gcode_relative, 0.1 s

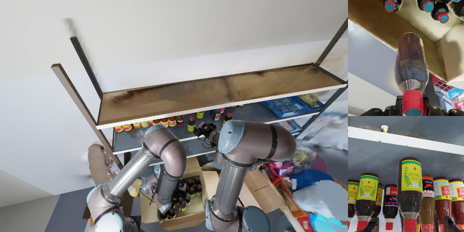R 577 -160 160, 83 35 -44, -38 92 0, 87. L 187 -15 -185, -45 -45 -77, 71 -71 0, 29. Camera -92 26 992, 68 -1 -73, -4 -100 -2

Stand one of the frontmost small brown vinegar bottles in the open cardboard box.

T1 G91 G1 X2.7 Y0.3 Z-6.9 A0.0 B0.4 C-0.1 S87.6
T2 G91 G1 X0.6 Y0.0 Z-7.3 A0.0 B0.0 C0.0 S0.0
